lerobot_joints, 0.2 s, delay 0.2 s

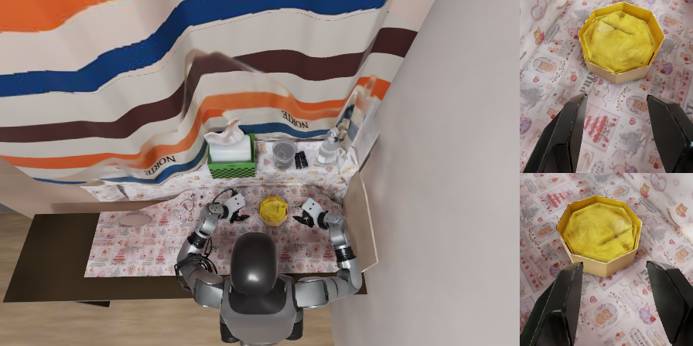R joints -29 -48 -2 -12 21 42 60, 310 -142 129, 44 69 -57, 84 -54 -1, 44. L joints -49 42 -16 -17 -13 66 -58, 314 62 120, 30 -68 -67, -91 -41 1, 44. Camera -96 -8 1186, 48 1 -88, 2 -100 -1
{"right_j1.pos": -29.2, "right_j2.pos": -48.4, "right_j3.pos": -1.7, "right_j4.pos": -12.4, "right_j5.pos": 21.3, "right_j6.pos": 41.8, "right_j7.pos": 60.1, "right_grip.pos": 54, "left_j1.pos": -48.9, "left_j2.pos": 41.7, "left_j3.pos": -16.4, "left_j4.pos": -16.8, "left_j5.pos": -12.9, "left_j6.pos": 65.8, "left_j7.pos": -57.6, "left_grip.pos": 54}

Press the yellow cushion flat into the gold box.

{"done": true}
